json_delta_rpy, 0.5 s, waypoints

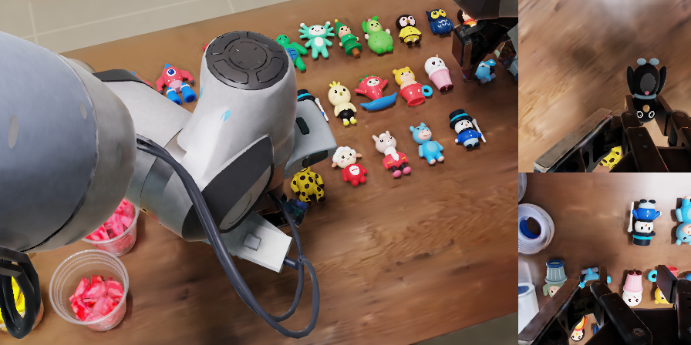R 464 -430 104, 0 0 -100, -6 100 0, 54. L 337 -51 76, 3 -1 -100, 63 78 1, 24. Camera -20 44 864, 47 -14 -87, -28 -96 0

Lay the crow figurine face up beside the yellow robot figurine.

{"right": {"grip": 0.61}, "left": {"position": {"x": 82.1, "y": -39.9, "z": -21.4}, "rotation": {"roll": 1.5, "pitch": 3.7, "yaw": 43.8}, "grip": 0.00}}
